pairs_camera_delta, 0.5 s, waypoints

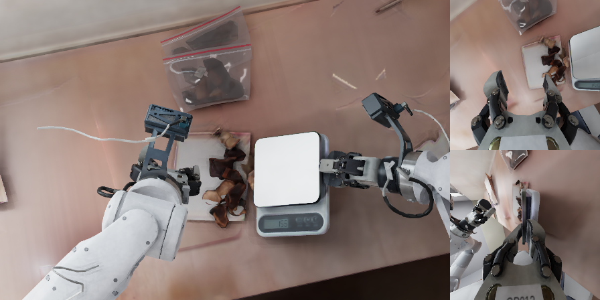R 164 28 1236, -78 -9 62, 59 20 78, 7. L -86 24 1221, 8 -32 94, 97 24 -1, 75. Camera 1297, 0 -28 -96

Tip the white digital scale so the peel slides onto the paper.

R: position x=+38 y=+16 z=+54 rotation rx=-1.0 ry=-13.3 rz=+5.2 grip=+15 | L: position x=+1 y=+0 z=+0 rotation rx=-0.2 ry=-0.2 rz=-0.7 grip=+1
